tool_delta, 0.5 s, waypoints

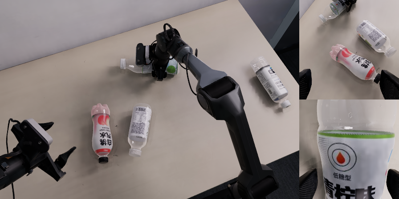R 28 917 583, -13 97 19, 3 -19 98, 83. L -226 678 215, 43 64 64, 70 21 -68, 79. Camera 945, 0 90 43, 100 0 0

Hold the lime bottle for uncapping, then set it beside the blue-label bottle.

R505504471497502500434 L518508519491510498493
